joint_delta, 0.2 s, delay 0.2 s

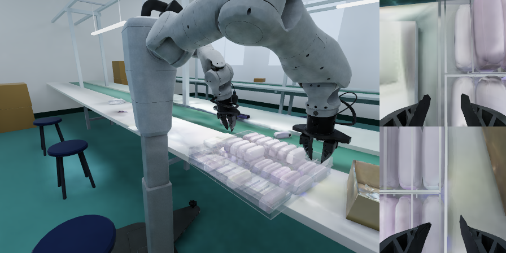R joints -124 11 99 -96 91 50 5, 386 -448 105, 22 4 -97, 19 -98 1, 34. L joints 173 90 -155 -105 -173 -30 70, 319 -79 107, 32 7 -95, 20 -98 0, 34. Camera -215 -775 395, 41 86 -31, 90 -43 0

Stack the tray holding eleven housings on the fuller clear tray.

R599539408487535493508503 L476487476485487508518503
